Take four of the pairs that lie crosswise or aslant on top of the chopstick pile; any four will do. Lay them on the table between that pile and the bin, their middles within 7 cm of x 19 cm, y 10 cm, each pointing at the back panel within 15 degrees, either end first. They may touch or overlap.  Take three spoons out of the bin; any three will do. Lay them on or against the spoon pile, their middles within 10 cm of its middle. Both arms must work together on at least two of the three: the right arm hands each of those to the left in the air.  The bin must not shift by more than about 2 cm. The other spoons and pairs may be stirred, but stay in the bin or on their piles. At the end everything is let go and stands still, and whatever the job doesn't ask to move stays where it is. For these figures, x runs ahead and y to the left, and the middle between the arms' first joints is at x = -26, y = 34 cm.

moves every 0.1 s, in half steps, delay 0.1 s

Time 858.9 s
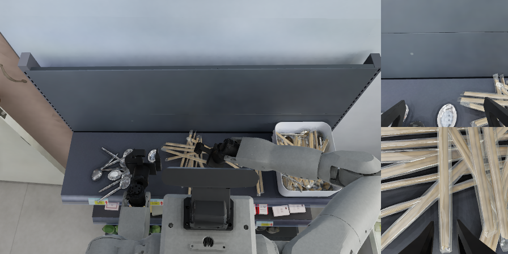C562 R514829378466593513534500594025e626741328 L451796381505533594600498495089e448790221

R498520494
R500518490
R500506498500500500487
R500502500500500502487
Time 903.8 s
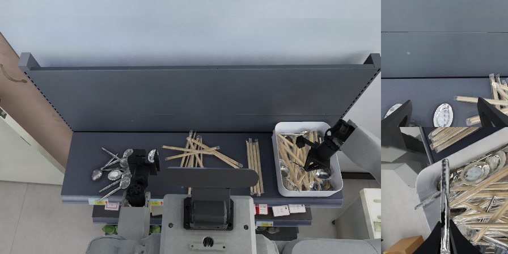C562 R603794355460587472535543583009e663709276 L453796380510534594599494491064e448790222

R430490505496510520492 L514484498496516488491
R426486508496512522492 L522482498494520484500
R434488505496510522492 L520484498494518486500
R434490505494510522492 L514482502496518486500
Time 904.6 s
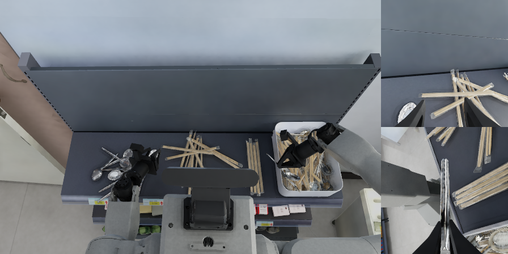C562 R576790358431569477533558574009e662713281 L462790379542536583590470468044e439791227

R434488505496510522492 L516486500496516486500e458500521
R430488505496510522492 L516486500494516486500e452500521
R426486506497512524492 L518486498494520486500
R432486505496510522492 L518486500494518486500
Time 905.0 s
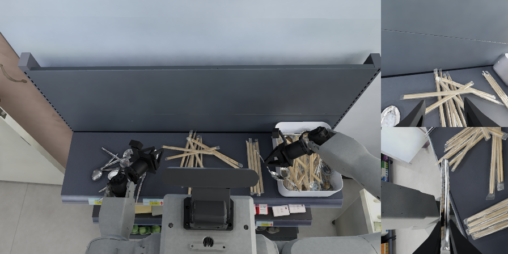C562 R563787360420557482530565570009e660716284 L466787378556533576581458458044e432792231

R432488503496510522492 L518486500496518486500
R428486508497512524492 L520484498494520484500e449496527
R432486505499510524492 L516488500494518486500e439492527
R430488503497510524492 L514488500494518488500
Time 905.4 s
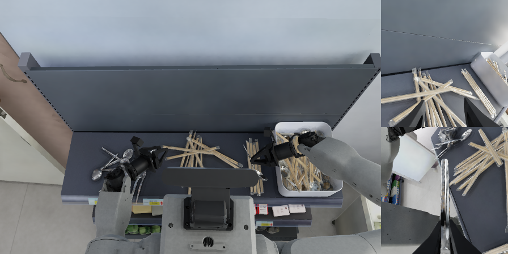C562 R550785362411543489526570566009e659721287 L470784377570528565568447450044e426792235

R426486508497512524492 L518488498494520486500
R432486505496510522492 L522486498494518484500e449490531
R430484503497508524492 L520486500494518486500e435484533
R428484508497512526492 L514486498496520488500
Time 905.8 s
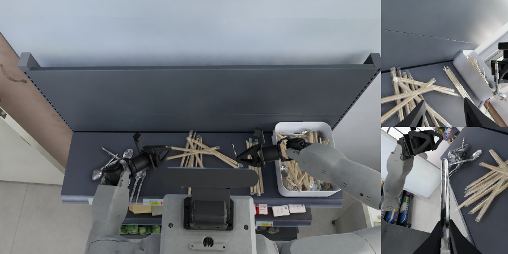C562 R536782363404528495519575563009e656726290 L476781376581522554554437444044e418791241

R432488507496512522492 L510486502496518488500
R430488503496510522492 L518484500494518486500e445482539
R426484508497512524492 L522484498494520484500e433476541
R430484507497510524492 L516488498496520486500e431474541
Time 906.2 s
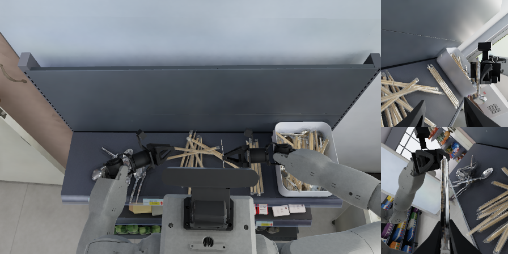C562 R523780365401513504513579560009e652733294 L480778374590515541539429441044e409789248

R428484504497510524492 L506486506496516488500
R428484506497512524492 L514482502496518486500
R434488507496512522492e462558511 L520484498494518486500e453476545
R460492503498506514492e476538503 L526484497492522482500e445470557
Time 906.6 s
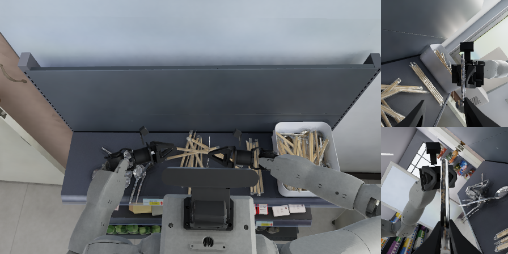C562 R510777367401498512505582558009e646742298 L483775374596506529523424440044e400785256

R486500498498502506492 L522480500492526480500e447472567
L520482512496518486500
R506500506 L522484514500510492500
R504498508 L526486505500508494500e479484538
